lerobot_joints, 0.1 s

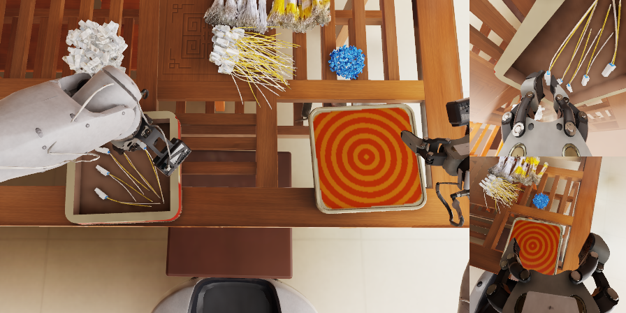R joints -87 -73 113 -118 -57 -24 66, 455 -343 176, 78 22 -58, 27 -96 1, 121. L joints -8 -57 34 -81 73 -54 -9, 439 224 47, 0 0 -100, -79 61 0, 9. Camera 234 16 878, 21 0 -98, 2 -100 0
{"right_j1.pos": -87.0, "right_j2.pos": -72.5, "right_j3.pos": 112.7, "right_j4.pos": -118.2, "right_j5.pos": -57.0, "right_j6.pos": -24.0, "right_j7.pos": 65.8, "right_grip.pos": 100, "left_j1.pos": -8.1, "left_j2.pos": -56.6, "left_j3.pos": 33.7, "left_j4.pos": -80.8, "left_j5.pos": 72.8, "left_j6.pos": -53.9, "left_j7.pos": -8.9, "left_grip.pos": 7}

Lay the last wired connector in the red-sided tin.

{"right_j1.pos": -87.0, "right_j2.pos": -72.5, "right_j3.pos": 112.7, "right_j4.pos": -118.2, "right_j5.pos": -57.0, "right_j6.pos": -24.0, "right_j7.pos": 65.8, "right_grip.pos": 100, "left_j1.pos": -6.5, "left_j2.pos": -59.3, "left_j3.pos": 36.9, "left_j4.pos": -77.7, "left_j5.pos": 73.0, "left_j6.pos": -50.4, "left_j7.pos": -6.9, "left_grip.pos": 0}
